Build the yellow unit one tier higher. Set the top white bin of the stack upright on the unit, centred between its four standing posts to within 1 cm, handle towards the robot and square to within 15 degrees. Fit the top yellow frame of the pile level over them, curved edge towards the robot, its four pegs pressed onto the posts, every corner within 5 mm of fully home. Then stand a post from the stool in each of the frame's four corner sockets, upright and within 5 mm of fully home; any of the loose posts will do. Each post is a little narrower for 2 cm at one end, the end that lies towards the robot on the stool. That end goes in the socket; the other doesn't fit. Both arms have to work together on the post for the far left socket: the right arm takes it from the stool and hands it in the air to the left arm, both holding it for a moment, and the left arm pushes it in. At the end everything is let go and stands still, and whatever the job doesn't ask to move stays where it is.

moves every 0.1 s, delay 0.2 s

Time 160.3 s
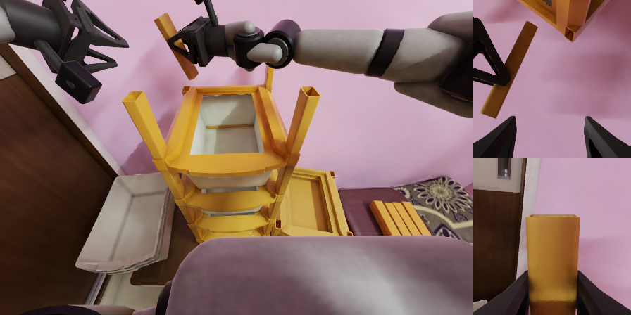C546 R462522368406504535533482593032e579517302 L445521346542547578420560506049e422498226

L518481519512509513500
L516482519512509513500
L514488516509507510500
L511493514506505506500
L509497513504504505500
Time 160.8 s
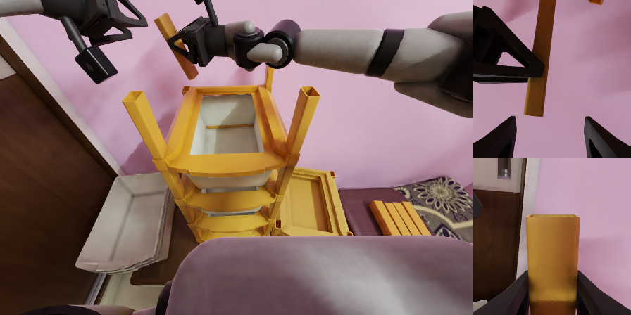C546 R462522368406504535533482593032e579517302 L453513355543542580411537529049e421497234

L508495512505504505500
L506495508504503503500
L505499507
L504501509
L505502510e495504511
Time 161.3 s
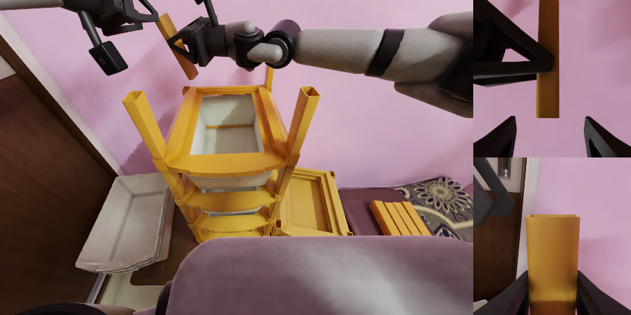C546 R462522368406504535533482593032e579517302 L456512360545540580411530535049e421497240

L504502509e494505510
L503508506
L499511506
L502504506
L504501506
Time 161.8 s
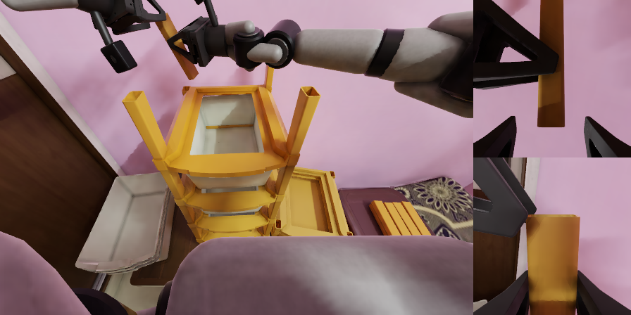C546 R462522368406504535533482593032e579517302 L458513364545540580411529536049e419498244

L503502506
L501502506
L501502506
L501501506
L501501506
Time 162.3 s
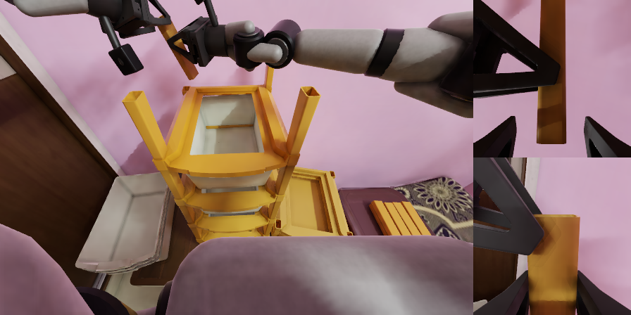C546 R462522368406504535533482593032e579517302 L460514366546540579411530536049e419499246

L501501506
L501500505
L501500505
L501499506
L501500506
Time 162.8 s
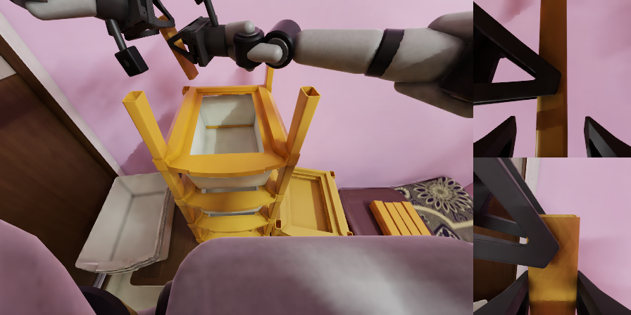C546 R462522368406504535533482593032e579517302 L461515367546540579412530536049e419499248

L501500506
L500500504500499501460
L499498502500499501460
L499497501501500500475
L499497502501500500489
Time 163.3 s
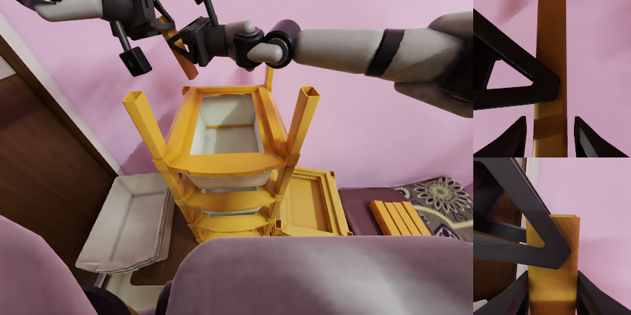C546 R462522368406504535533482593032e579517302 L462516369545541580411530535020e419500249

L499498501501500500489
L498498501500500500489
L498499501
L498499501
hold
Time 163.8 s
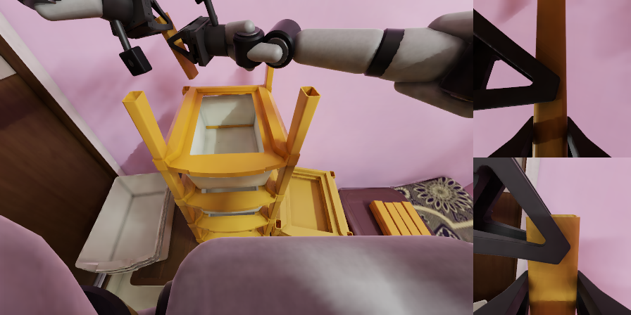C546 R462521368406504535533482593032e579517302 L462516369545541579411529536020e419500250

hold
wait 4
R500499500500499500521
R500499500500499500521
R501500501500500500516
L503501499
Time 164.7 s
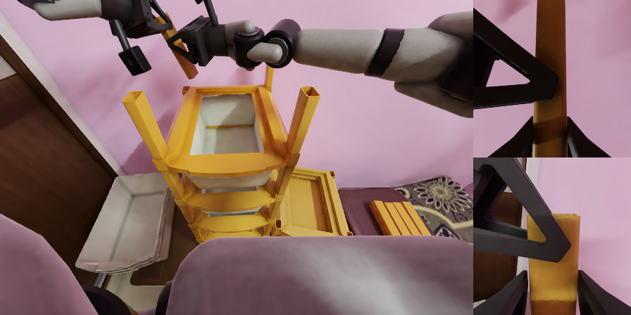C546 R462521368406504534533482593050e579517302 L461515369545540580411530535020e419500250

L503500499
L502501499
L502500499
R506500498 L502500499
R511499496
R515499495
R515498495
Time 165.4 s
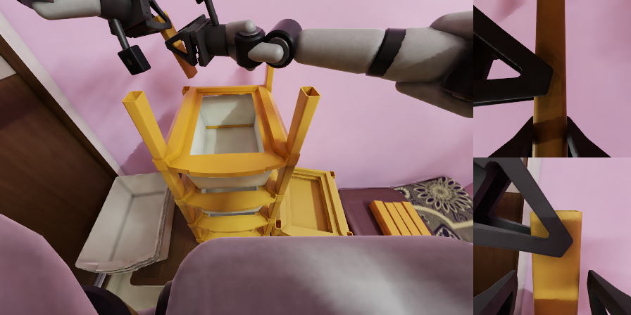C546 R463521367406504534533482593052e581517301 L461515369545540580411530535020e419500250

R515499494
R515499494
R513499495
R512500495498500500500 L499502502500497500490
R513501494497499500500 L497504503500495500490
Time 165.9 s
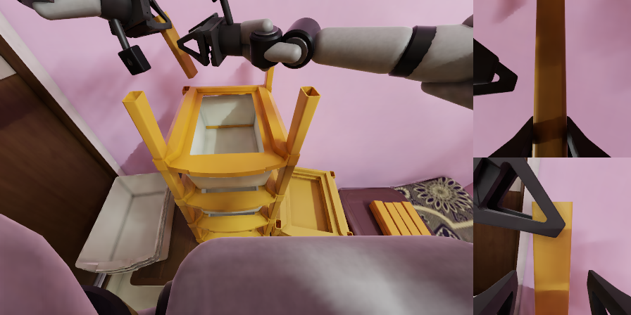C546 R471521365406504535534481592052e587515298 L461515369545540580411530535020e419500250

R514501493496499499500 L497504503500495500490
R515501495496500499500 L494506503500495500490
R514501494497500499500 L494504504500495500490
R514502494497500499500 L495504504500494499490
R513502494497500499500 L496505503500495499490
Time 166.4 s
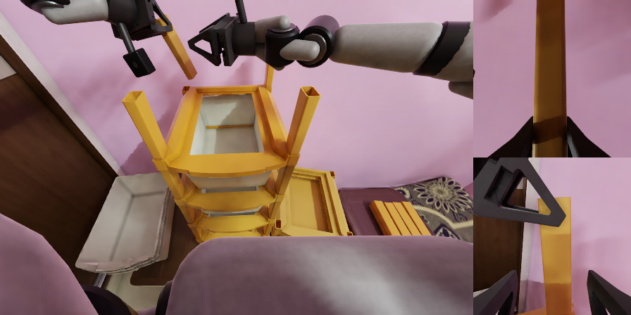C546 R477521363406506534533486593052e592514293 L460517371538540583408528528020e419500250

R513501494496500499500 L496506502499496499490
R514501494496500499500 L494505503499495500490
R515501494497500499500 L494506504500494500490
R515501494497500498500 L495506503500494499490
R514502494496500498500 L495505503499494499490
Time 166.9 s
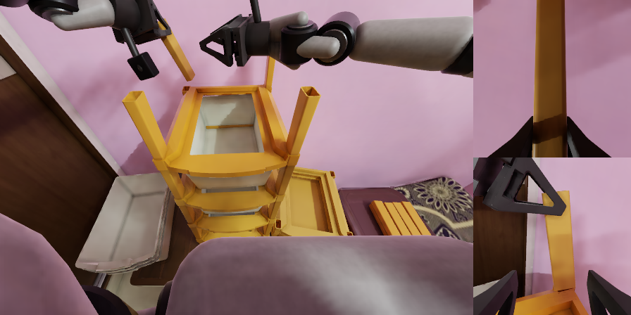C546 R484521360407509534533490594052e597512288 L458519373531540586406528520020e419500249

R513500494496500499500 L494505503499495500490
R511501494497500499500 L496505503500496500490
R507501496 L498504502
R507501496498500500500e506501495 L498504501499497499490
R507501495497499500500 L497504502499496499490
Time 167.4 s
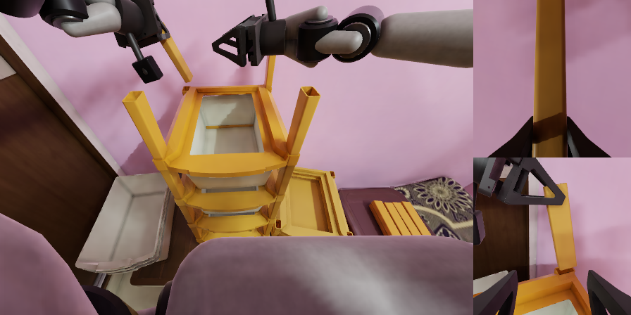C546 R490521359407512535534493594052e601510284 L457521375524540588405528513020e419500249

R509501496497500500500 L498505502500497499490
R509500497498500499500 L497504502500497499490
R507500496 L497504501
R506499496498500500500 L498504501499498500490
R504498496 L498504502499498500490
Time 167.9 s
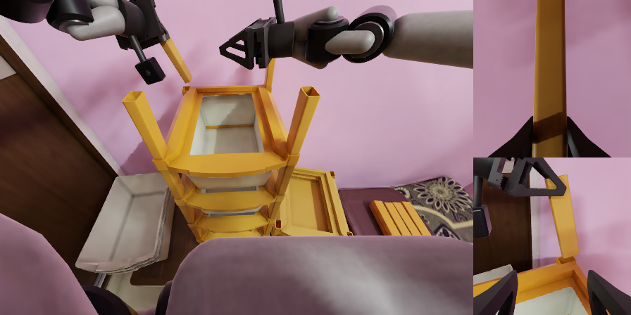C546 R494523357407515534534495594052e603509281 L455522376520540590405529508020e419501249

R504499496 L498504502500498499490
R504499496498499500500 L499504502500498499490
R504499497 L499505501
R504500497 L499504501499498499490
R504499496499500499500 L499504501
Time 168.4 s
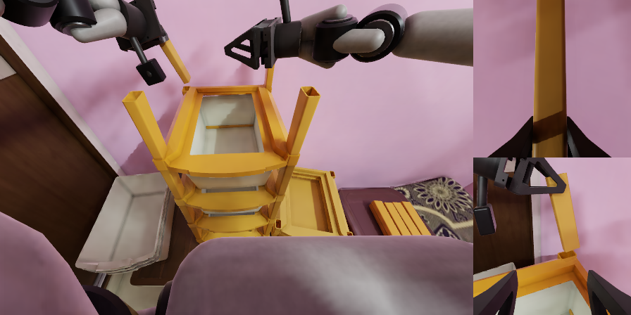C546 R496523356407516534534498594052e605509279 L454523376517540590404528505020e419501249

R504499496 L500505501499498500490
R504499497498500500500 L500505501
R504499497 L500504501499499499490
R504499496 L499503501500498499490
R503499496498499499500 L498504502
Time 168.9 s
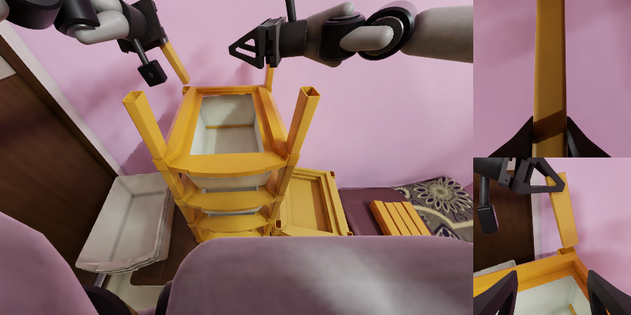C546 R498523356407516534534498594052e605508277 L454523377514540590404528503020e419501250

R502499497 L500505501
R501499498 L499504501
L499503500
L499502500
L499502500
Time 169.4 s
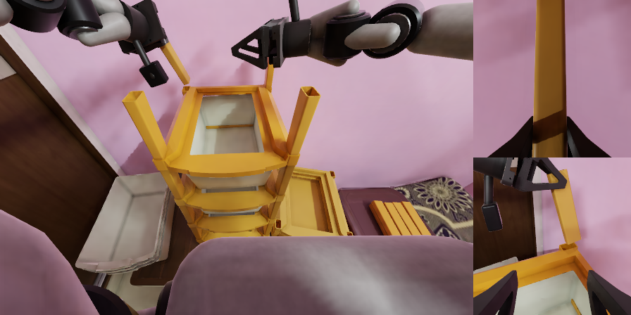C546 R500523355407518533534499594052e606507276 L454524377513540591404529501020e419501250

L499502500
hold
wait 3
L500502500
L500504500500499500490
L500505500
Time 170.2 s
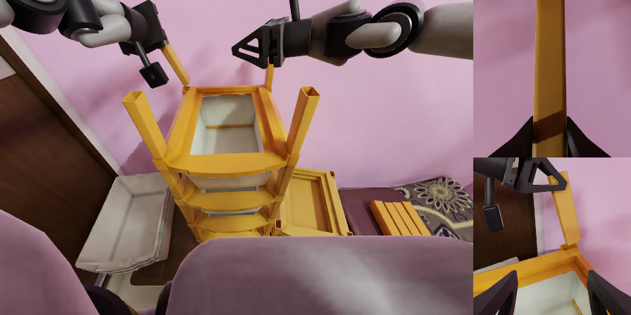C546 R500523355407518533534500594052e606507275 L453525377513540591404529501020e419501250

L502505499
L500504499
L500504499
L500503499500499501490
L499503499
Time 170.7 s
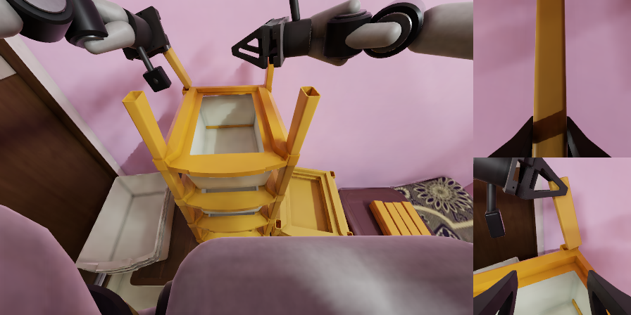C546 R500523354407518533534500594052e606507275 L454527377513540591405530501020e419501250

L498503499
L497502498
L497501497
L497502496499500502490
L497502495
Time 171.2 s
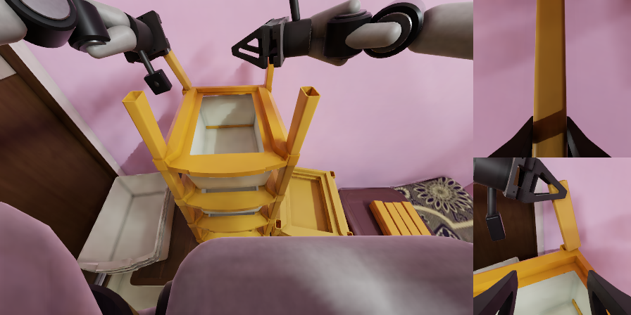C546 R500523354407518533534500594052e606507275 L454528377512540591404529499020e419502250

L499500496
L501501498498500503490
L504501499497500505490
L504501500496500507490
L505499501498500505490
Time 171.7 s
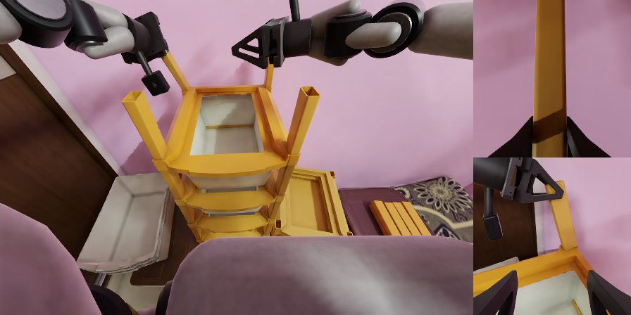C546 R500523354407518533534500594052e606507275 L453529376510542590404527498020e419501249

L503498501498500503490
L503498502498500503490
L504499503498500504490
L505499503498500504490
L504498502498500504490
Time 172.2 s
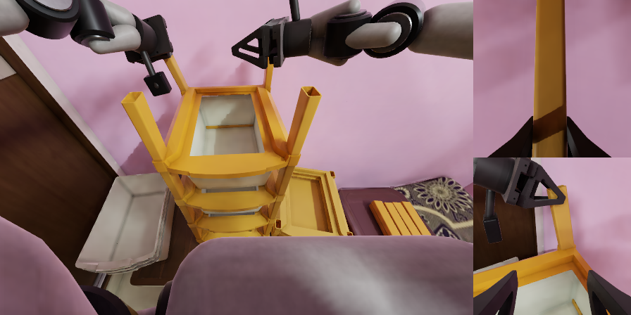C546 R500523354407518533534500594052e606507275 L455531376506547588402520496020e419501251

L504498502498500504490
L504498503498500504490
L504497503499500503490
L504497503499500503490
L503497503498500504490
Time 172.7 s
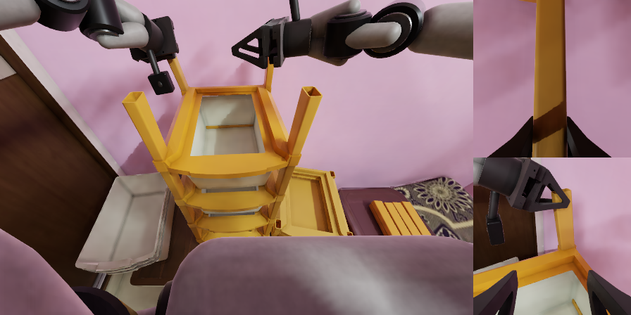C546 R500523354407518533534500594052e606507275 L457532377503551586401514495020e420501255

L504497503498500504490
L504498503498500504490
L504498503498500504490
L504498502498500504490
L504499502498500504490
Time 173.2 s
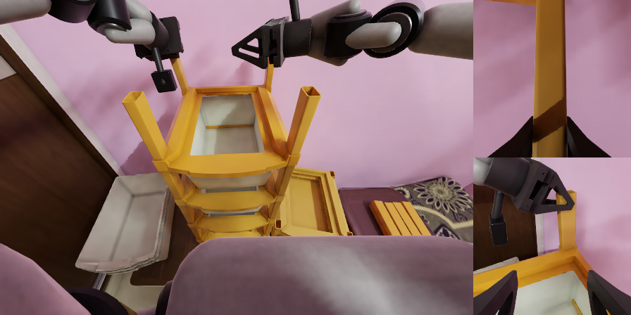C546 R500523354407518533534500594052e606507275 L458532379500554584400508495020e421501258

L504499503498500504490
L502499502
L502500501499500502490
L502501501499500503490
L503502502498501503490
